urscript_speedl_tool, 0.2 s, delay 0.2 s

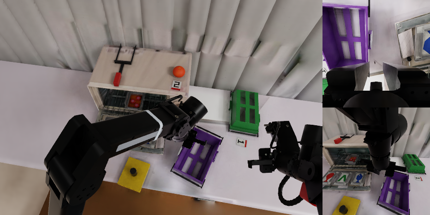R 295 578 206, -2 87 50, -100 0 -6, 30. L 65 686 308, 13 96 25, -90 1 43, 25. Camera 793, 0 84 53, 100 0 0

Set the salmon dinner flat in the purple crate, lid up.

speedl(in_tool([0.000, 0.000, 0.000, 0.00, 0.00, 0.00]), a=5) # right
rq_move(164) # right
speedl(in_tool([0.031, 0.124, 0.001, -0.06, 0.02, -0.24]), a=5) # left
rq_move(24) # left
